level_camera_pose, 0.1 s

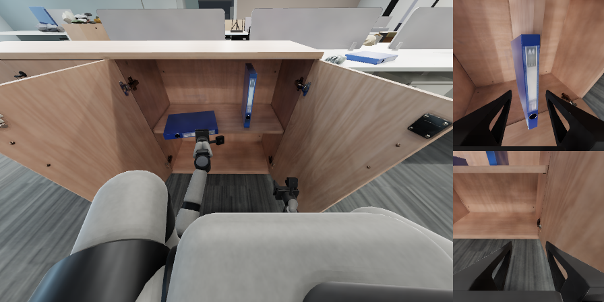R 292 610 359, 0 25 97, 100 0 0, 61. L -134 451 563, -15 32 93, 1 95 -32, 60. Base. Camera 976, 0 72 70, 100 0 0
R573653340500525597600500500061 L467613391485532593501595468060 B500500500

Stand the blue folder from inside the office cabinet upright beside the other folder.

R573653340500526597600500500062 L464614391480520596501598480071
